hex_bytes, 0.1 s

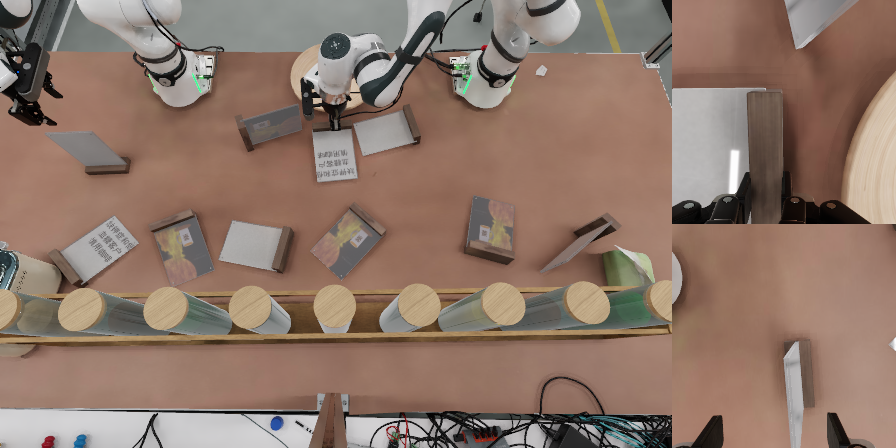R -707 757 590, 5 99 10, -1 10 -99, 75. L -8 988 715, -3 99 11, -10 -12 99, 24. Camera 1046, 0 94 35, 100 0 0

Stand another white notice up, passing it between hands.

8E07EB75A85F81A83029183B7FD74088B81A84BFFD
